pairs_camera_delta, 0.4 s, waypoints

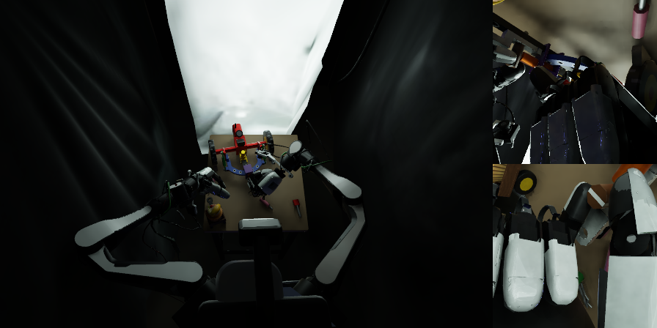R 24 70 1208, -26 31 92, 49 -77 40, 18, tips 49 90 59, 51 47 65, 27 74 -2, 39 71 -18, 48 69 -36. L -85 105 1135, 93 13 35, -25 -48 84, 38, tips 32 -111 65, 36 -39 73, 25 -74 9, 40 -72 -4, 57 -69 -15. Camera 1163, 1 -49 -87

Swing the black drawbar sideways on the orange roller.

R: position x=-2 y=+0 z=-2 rotation rx=-0.3 ry=-0.7 rz=+0.0 grip=+10 thumb thumb_x=+0 thumb_y=+2 thumb_z=+1 index index_x=+0 index_y=-1 index_z=+0 ring ring_x=+0 ring_y=+0 ring_z=+0 little little_x=+0 little_y=+0 little_z=+0 | L: position x=+0 y=+0 z=+0 rotation rx=-0.3 ry=-0.3 rz=-0.4 grip=+5 thumb thumb_x=+0 thumb_y=+1 thumb_z=+0 index index_x=+0 index_y=-1 index_z=+0
